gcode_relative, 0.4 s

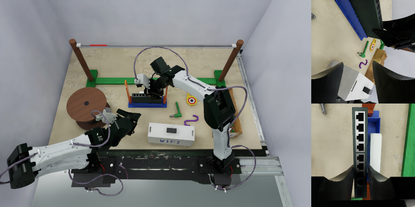R 340 29 97, 2 60 -80, 100 1 3, 25. L 195 98 126, 81 -26 -52, 41 -38 83, 58. Camera -171 11 957, 48 -1 -88, 0 -100 1

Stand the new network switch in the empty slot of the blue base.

T1 G91 G1 X-0.3 Y0.5 Z0.0 A0.0 B0.0 C-0.3 S0.0
T2 G91 G1 X0.0 Y0.0 Z0.0 A0.0 B0.0 C0.0 S57.7
